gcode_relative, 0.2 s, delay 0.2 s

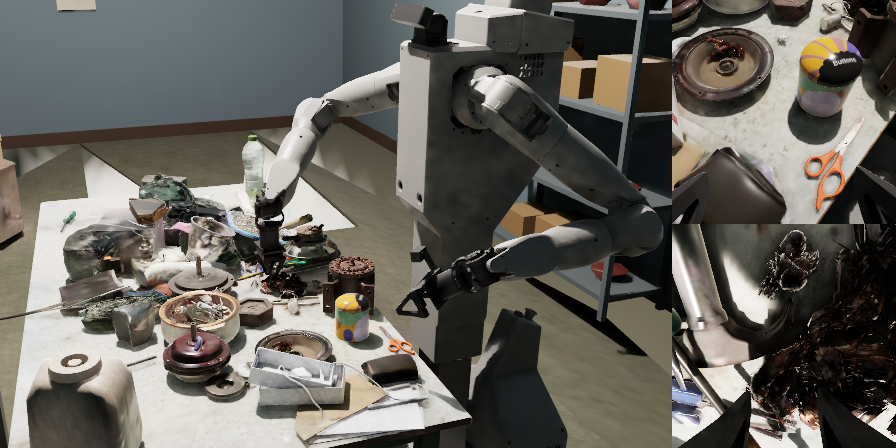R 469 -228 33, -1 0 -100, -5 100 0, 41. L 287 321 163, 55 -61 -57, -74 -67 0, 89. Camera 967 1698 912, -32 -88 -34, -94 34 0

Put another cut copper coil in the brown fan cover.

T1 G91 G1 X-1.4 Y0.3 Z-1.9 A0.0 B0.0 C0.0 S42.1
